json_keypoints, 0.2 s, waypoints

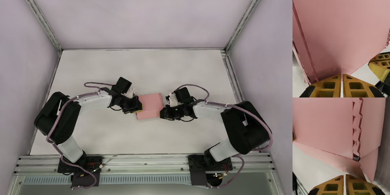R 233 -86 31, 8 68 -73, 9 -73 -67, 0. L 265 22 52, 2 -64 -77, 3 -76 64, 0. Camera -112 -3 852, 49 -1 -87, -1 -100 0
{"right": {"points": [223.0, -167.2, 118.6, 232.1, -78.3, 37.9, 233.9, -93.0, 24.5]}, "left": {"points": [262.5, 99.6, 143.8, 265.5, 14.8, 58.4, 264.9, 30.1, 45.5]}}

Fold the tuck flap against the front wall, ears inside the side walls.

{"right": {"points": [225.6, -166.6, 126.2, 241.9, -79.0, 45.2, 243.7, -93.9, 31.9]}, "left": {"points": [262.5, 99.7, 143.8, 265.5, 14.9, 58.4, 264.8, 30.2, 45.6]}}
